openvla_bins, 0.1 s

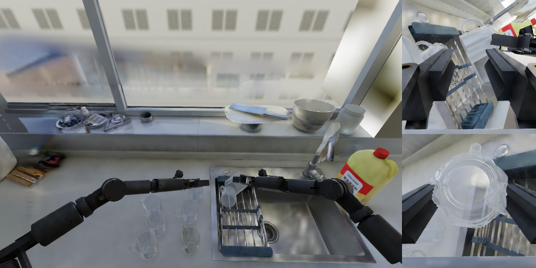R 170 205 819, -61 13 78, 77 36 53, 67. L 7 201 777, 86 8 51, 51 -29 -81, 34. Base. Camera 805, 0 -78 -63

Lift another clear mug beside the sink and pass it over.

131 128 131 134 128 115 86 127 129 130 130 124 134 114 128 128 128
